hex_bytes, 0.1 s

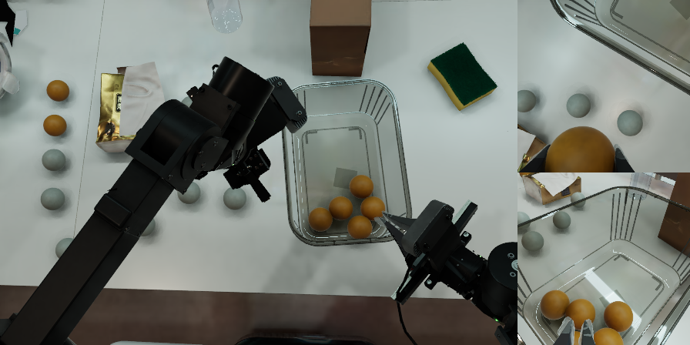R 126 710 114, -69 37 62, 66 -2 75, 6. L -83 653 215, 7 95 30, 53 22 -82, 34. Camera 845, -8 96 26, 100 8 0

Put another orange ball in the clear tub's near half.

800800800800800800EE89118B78237EE7E18BDBAE
